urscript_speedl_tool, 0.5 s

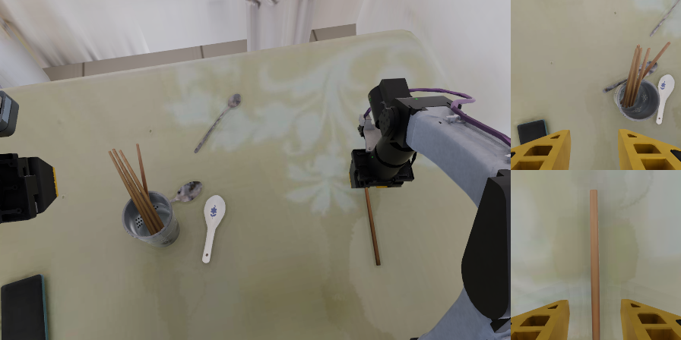R 230 672 269, 0 100 -1, 100 0 3, 30. L -271 395 156, -3 89 45, 99 -2 11, 28. Camera 698, 0 92 40, 100 0 0

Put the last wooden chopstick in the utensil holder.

speedl(in_tool([0.004, 0.001, 0.024, 0.00, 0.00, 0.00]), a=5) # right
rq_move(171) # right
speedl(in_tool([0.000, 0.000, 0.000, 0.00, 0.00, 0.00]), a=5) # left
rq_move(179) # left
